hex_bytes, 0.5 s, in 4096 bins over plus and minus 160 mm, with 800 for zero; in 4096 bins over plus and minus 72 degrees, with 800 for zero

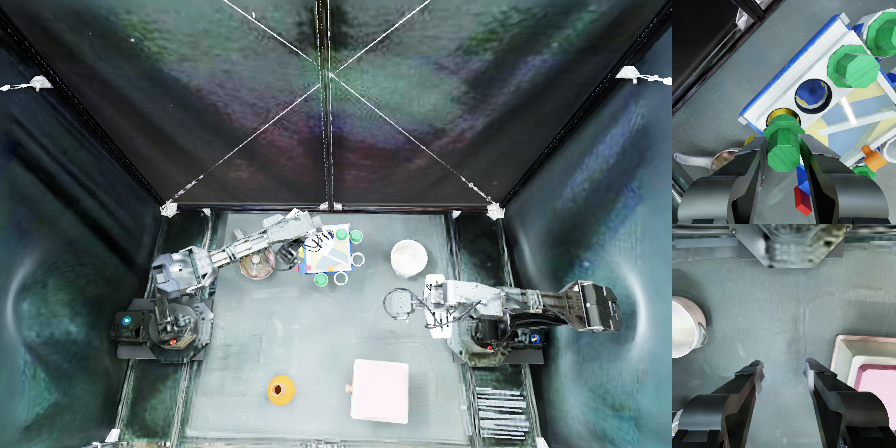R 244 1006 196, 1 100 0, -2 0 -100, 33. L -73 1036 438, -1 97 25, 75 17 -64, 23. Camera 1241, -1 91 41, 100 1 0

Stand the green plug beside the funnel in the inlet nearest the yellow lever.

8008008008008008006CB7FF80388E800800800FFF
